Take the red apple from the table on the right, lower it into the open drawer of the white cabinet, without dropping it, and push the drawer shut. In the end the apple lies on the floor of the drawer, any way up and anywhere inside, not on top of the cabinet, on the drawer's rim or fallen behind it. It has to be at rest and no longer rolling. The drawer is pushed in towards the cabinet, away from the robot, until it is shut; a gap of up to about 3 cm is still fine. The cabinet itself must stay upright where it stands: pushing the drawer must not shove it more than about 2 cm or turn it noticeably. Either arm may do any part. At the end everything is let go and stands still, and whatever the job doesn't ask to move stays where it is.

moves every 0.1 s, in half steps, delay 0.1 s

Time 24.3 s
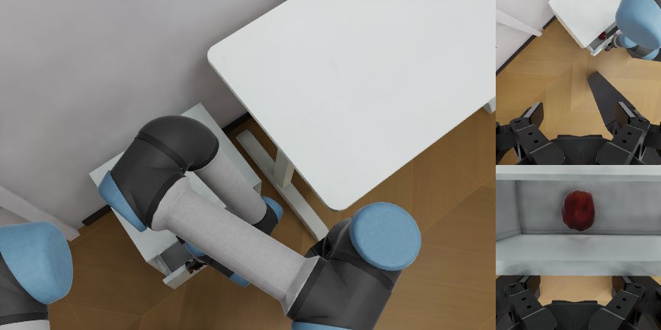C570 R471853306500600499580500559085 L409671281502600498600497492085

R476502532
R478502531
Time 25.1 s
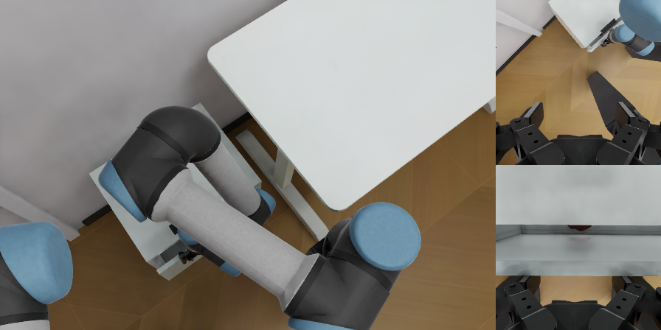C570 R466854312500600499580500559085 L409671281502600498600497492085

R485500521
R486500520
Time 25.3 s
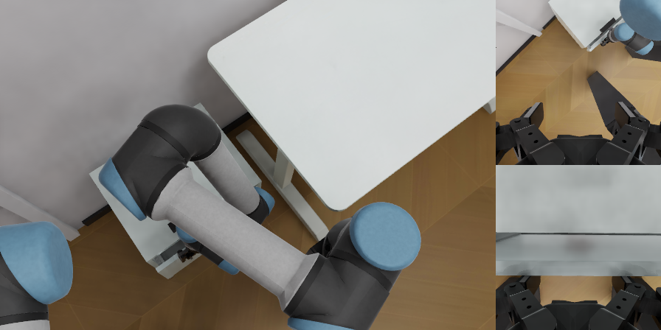C570 R465854313500600499580500559085 L409671281502600498600497492085

R488500518
R489500517
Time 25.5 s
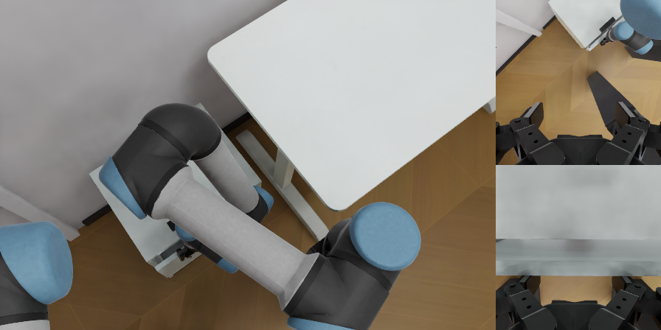C570 R465854314500600499580500559085 L409671281502600498600497492085

R490500515
R490500515
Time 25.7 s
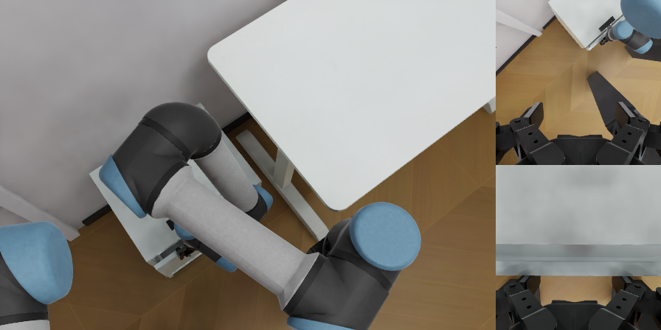C570 R464854315500600499580500560085 L409671281502600498600497492085

R491500514
R493500512
